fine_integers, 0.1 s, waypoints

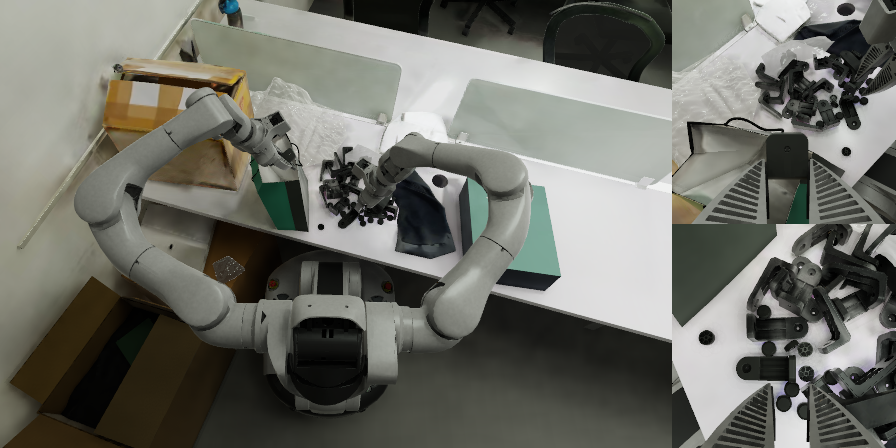R 521 -100 94, 18 20 -96, 71 -70 -1, 32. L 542 148 306, 33 -29 -90, -83 -54 -13, 37. Camera -199 -8 1294, 47 0 -88, 2 -100 2
52101,-9988,9376,-27728,-11618,-3693,3224,54180,14761,30573,25910,-14626,6744,3689

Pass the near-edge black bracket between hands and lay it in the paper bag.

52159,-9965,8153,-27798,-11679,-3681,3200,55580,16141,31665,25941,-14779,6785,66
